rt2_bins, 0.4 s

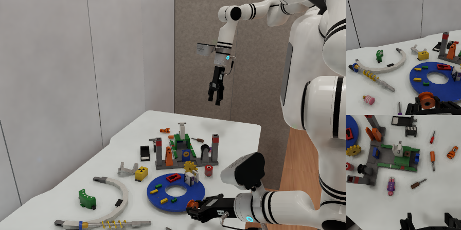R 310 -262 174, 8 14 -99, 59 -80 -7, 62. L 244 249 65, 79 -35 -51, -40 -92 1, 29. Camera 117 763 515, 32 -88 -37, -94 -34 0

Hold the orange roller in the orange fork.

0 128 128 128 128 128 128 0 128 122 135 129 129 119 255
